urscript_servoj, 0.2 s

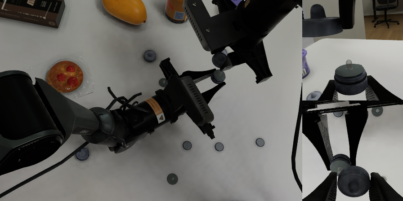R joints 13 98 -71 8 63 -102, 319 -196 169, 1 14 -99, 92 39 6, 29. L joints -59 143 -72 1 -63 6, 307 -201 99, 52 -85 -6, -85 -52 -8, 25. Camera 3 -6 708, 39 -10 -92, -1 -99 10
servoj([0.2250, 1.7120, -1.2448, 0.1401, 1.1040, -1.7788]) # right
rq_move(180) # right
servoj([-1.0371, 2.4880, -1.2575, 0.0095, -1.0937, 0.1051]) # left
rq_move(190) # left

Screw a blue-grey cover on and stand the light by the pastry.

servoj([0.2102, 1.7055, -1.2135, 0.1573, 1.0985, -1.9469]) # right
rq_move(211) # right
servoj([-1.0316, 2.5032, -1.2791, 0.0179, -1.0977, 0.0832]) # left
rq_move(241) # left
